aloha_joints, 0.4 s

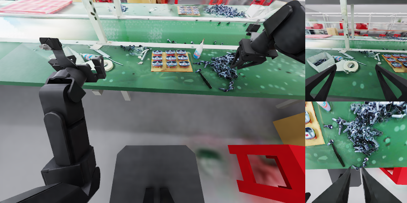R joints -69 59 68 -111 -75 -56 89, 542 -317 98, 17 2 -98, -12 -99 -4, 26. L joints 3 -11 9 130 14 0 -48, 530 264 142, 100 -1 -8, -1 -100 0, 99. Torso joints 160. Base. Camera 217 27 368, 50 0 -87, 0 -100 0
[0.055, -0.188, 0.149, 2.266, 0.246, 0.005, -0.846, 0.99, -1.206, 1.023, 1.196, -1.932, -1.311, -0.986, 1.556, 0.26, 0.160, 0.000, 0.000, 0.000]

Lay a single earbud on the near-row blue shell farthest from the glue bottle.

[0.055, -0.188, 0.149, 2.266, 0.246, 0.005, -0.846, 0.98, -1.185, 1.037, 1.284, -1.845, -1.421, -1.092, 1.500, 0.26, 0.160, 0.000, 0.000, 0.000]
